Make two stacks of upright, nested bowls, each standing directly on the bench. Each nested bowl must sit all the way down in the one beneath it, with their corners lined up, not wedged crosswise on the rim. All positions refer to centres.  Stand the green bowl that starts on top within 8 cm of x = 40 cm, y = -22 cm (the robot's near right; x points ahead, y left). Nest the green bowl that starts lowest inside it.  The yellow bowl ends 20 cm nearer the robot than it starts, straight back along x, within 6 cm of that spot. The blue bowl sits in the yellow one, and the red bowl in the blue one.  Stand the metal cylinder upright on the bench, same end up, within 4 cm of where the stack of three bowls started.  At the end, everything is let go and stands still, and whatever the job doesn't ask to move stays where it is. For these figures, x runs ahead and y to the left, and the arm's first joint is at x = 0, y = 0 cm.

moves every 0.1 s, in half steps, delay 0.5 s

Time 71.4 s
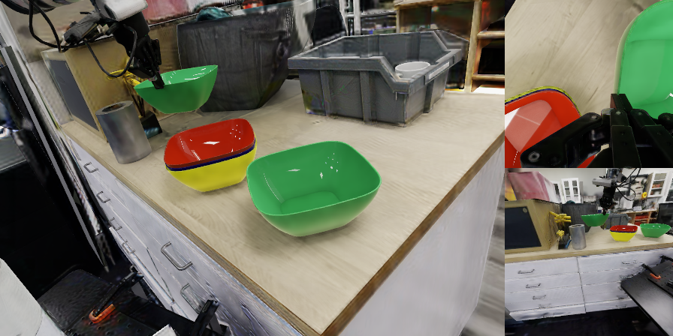C529 R439540436504596527521473594002e400442309

R588502338504482498498
R585502342504482498498
R589504344504482498498
R594504343502482497498
R597506343500482497498
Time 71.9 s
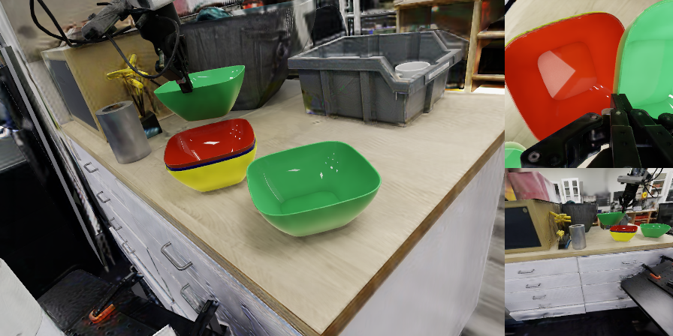C529 R461539408503596527512472595002e394443296

R596508344500482497498
R596508347500482497498
R598506351500482497498
R601506354498484499498
R606510357497484500498
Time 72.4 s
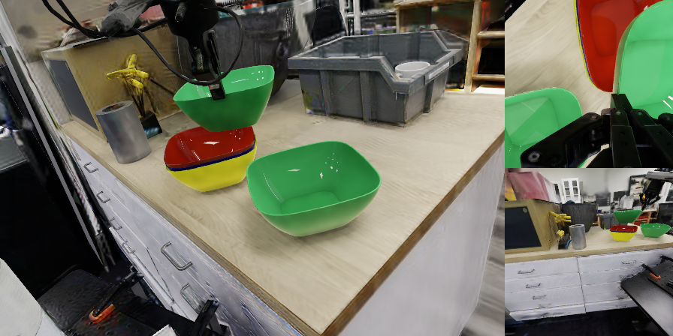C529 R481538380499595530502470595002e392445286

R596538377496488502498
R584566398494490501498
R557598433493494502498
R537618460492496501498
R524618485494498501498
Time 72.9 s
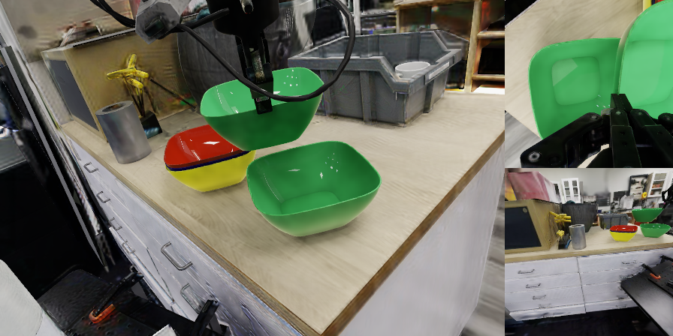C529 R499538352498595532492467594002e395445284

R513616500
R505600504
R502586504
R499568504
R498556503
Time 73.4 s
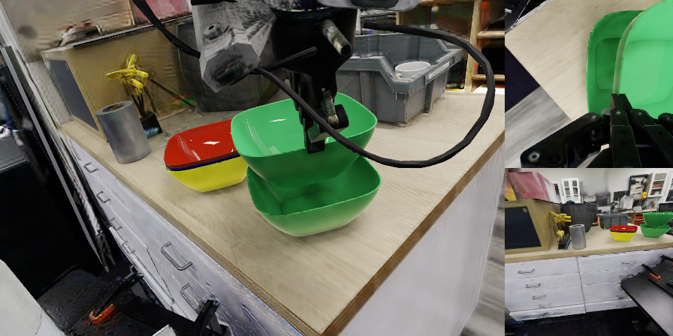C529 R510551337496595531488469594002e405443288

R498540503
R496528502
R496518502
R496514502
R496514502
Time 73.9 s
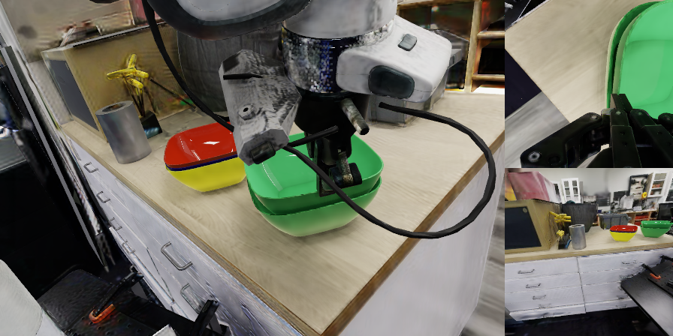C529 R511565338494595530488469594002e414442294

R496514502
R496512502
R496508502
R497504500
hold
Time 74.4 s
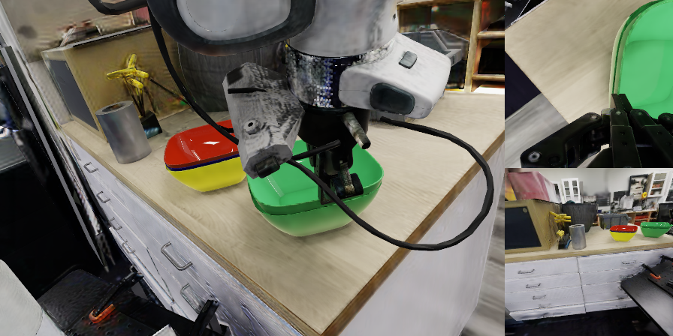C529 R511567338494595530488469594002e416442295

hold
hold
hold
hold
hold
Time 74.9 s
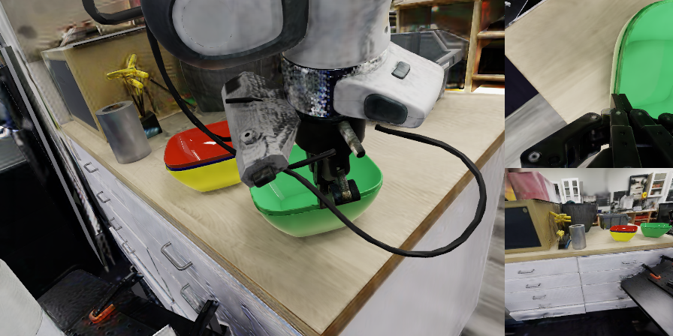C529 R510569338496595530488470595002e416442295

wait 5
R500498500500500500540
R500498500500500500540
R499480494500500500540
R500464487498498499531
R489422484496496499522
R479388482493496502513
R445374517492496501500
R417374551488496499500
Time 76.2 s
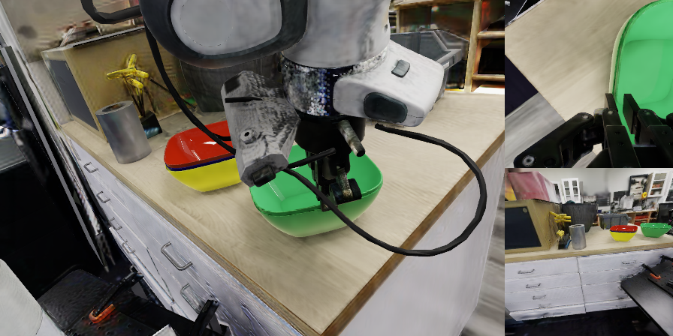C529 R511568338496595531488469594023e414442293

R389410589486496499500
R372444609483496500500
R364476616483496500500
R366492617483496500500
R367496618483496500500
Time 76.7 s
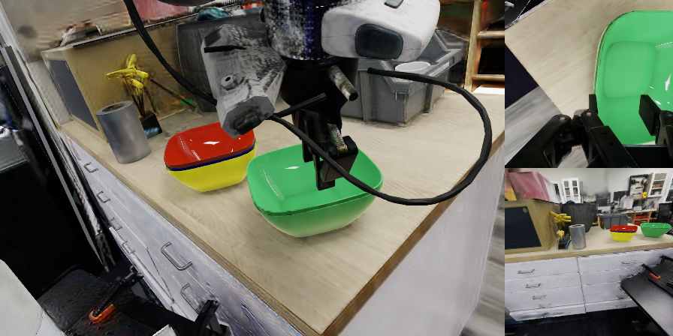C529 R506551341496595530483469594045e404443287

R370494620483496500500
R371492623484496498500
R372494624486496499500
R371496626486496499500
R376496630486496499500
